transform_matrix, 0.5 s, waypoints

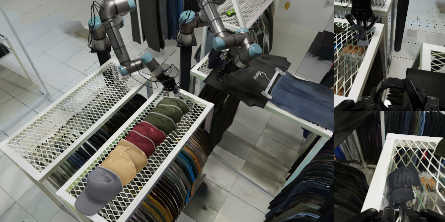R 598 201 21, 34 58 -74, 86 -51 -1, 13. L 611 483 148, -27 -49 -83, -88 47 1, 66. Camera 1815 83 1309, -63 3 -77, 8 100 -3
right matrix: 0.388 0.858 0.338 0.598 0.634 -0.514 0.577 0.201 0.669 -0.010 -0.744 0.021; gripper: 0.013
left matrix: -0.386 -0.882 -0.271 0.611 -0.735 0.472 -0.488 0.483 0.558 0.011 -0.830 0.148; gripper: 0.066

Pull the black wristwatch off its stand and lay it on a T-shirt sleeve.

right matrix: 0.396 0.857 0.329 0.597 0.643 -0.515 0.567 0.201 0.655 -0.012 -0.755 0.019; gripper: 0.036
left matrix: -0.419 -0.899 -0.125 0.537 -0.873 0.437 -0.217 0.668 0.250 0.019 -0.968 0.155; gripper: 0.026
